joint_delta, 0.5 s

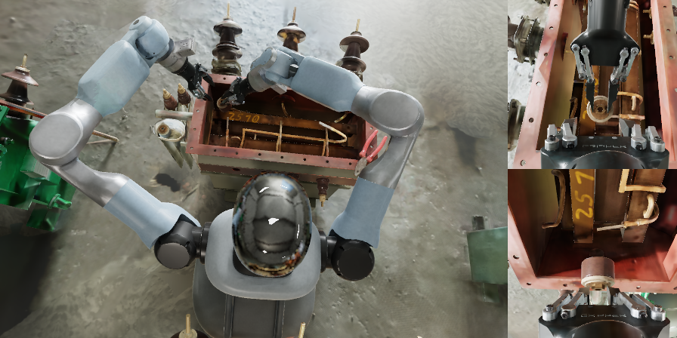R joints -122 -76 89 81 -89 24 37, 509 170 736, 1 64 -77, -100 2 0, 24. L joints 106 41 -78 -83 -57 19 72, 512 202 780, 3 -46 -89, -100 -3 -2, 60. Camera -42 33 1701, 30 1 -95, 7 -100 2

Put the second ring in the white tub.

R500500500500500500500476 L495556533490493505480501
